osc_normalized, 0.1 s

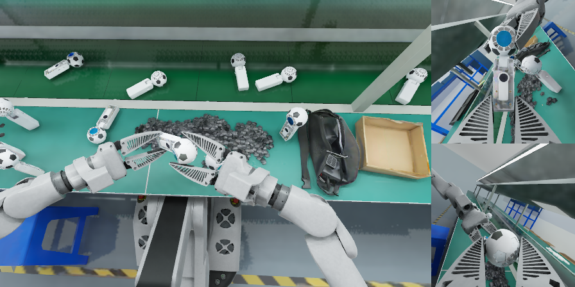R 427 -76 263, 43 90 -6, 82 -36 44, 73. L 477 4 191, 54 -82 -20, -64 -23 -74, 43. Camera 237 -184 766, 39 4 -92, 4 -100 -3

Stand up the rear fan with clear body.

[0.000, 0.000, 0.000, 0.000, 0.000, 0.000, 0.47, 0.018, -0.016, -0.011, -0.052, -0.013, -0.058, 1.00]
